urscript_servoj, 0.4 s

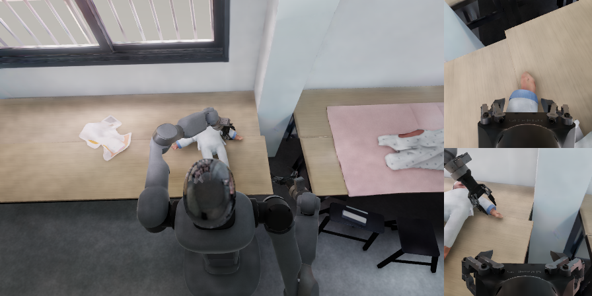R joints -120 73 70 135 20 -32 -38, 305 -334 180, 79 23 -57, 27 -96 -1, 102. L joints -12 -83 89 -46 -46 4 41, 613 -104 37, 10 -49 -86, -94 23 -24, 67. Camera -182 -37 1406, 46 1 -89, -2 -100 -2
servoj([-2.0886, 1.2801, 1.2242, 2.3591, 0.3479, -0.5640, -0.6554]) # right
rq_move(0) # right
servoj([-0.2040, -1.4496, 1.5603, -0.7966, -0.8064, 0.0688, 0.7166]) # left
rq_move(87) # left

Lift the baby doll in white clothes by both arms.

servoj([-1.9519, 1.1331, 1.0952, 2.2979, 0.3571, -0.6270, -0.5989]) # right
servoj([-0.2878, -1.3671, 1.5134, -0.9336, -0.7875, 0.1361, 0.7447]) # left
rq_move(85) # left
